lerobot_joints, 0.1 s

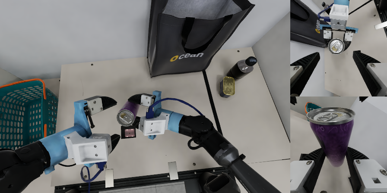R joints 23 78 -44 -86 -35 32, 303 -4 202, 44 82 -37, 81 -19 55, 55. L joints -35 68 -75 -20 59 76, 249 46 288, 40 -60 -69, -84 6 -54, 96. Camera 167 -40 716, 32 -3 -95, -11 -99 -1
{"right_j1.pos": 23.1, "right_j2.pos": 78.1, "right_j3.pos": -44.4, "right_j4.pos": -86.3, "right_j5.pos": -34.9, "right_j6.pos": 32.3, "right_grip.pos": 57, "left_j1.pos": -34.6, "left_j2.pos": 67.8, "left_j3.pos": -74.6, "left_j4.pos": -20.4, "left_j5.pos": 58.6, "left_j6.pos": 76.4, "left_grip.pos": 100}

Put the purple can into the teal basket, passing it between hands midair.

{"right_j1.pos": 23.1, "right_j2.pos": 78.1, "right_j3.pos": -44.4, "right_j4.pos": -86.2, "right_j5.pos": -34.9, "right_j6.pos": 32.3, "right_grip.pos": 15, "left_j1.pos": -39.5, "left_j2.pos": 72.6, "left_j3.pos": -72.3, "left_j4.pos": -17.8, "left_j5.pos": 50.3, "left_j6.pos": 72.3, "left_grip.pos": 100}
